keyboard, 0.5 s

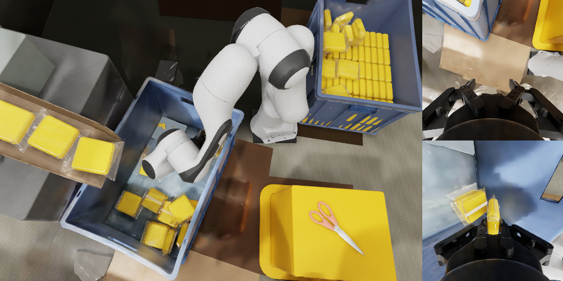R -7 988 352, 58 62 53, 20 -74 64, 26. L -74 842 -290, 0 100 0, 100 0 -1, 85. Camera 1152, 0 94 33, 100 0 0

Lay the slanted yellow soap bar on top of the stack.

R> d1 f12 w3 x26
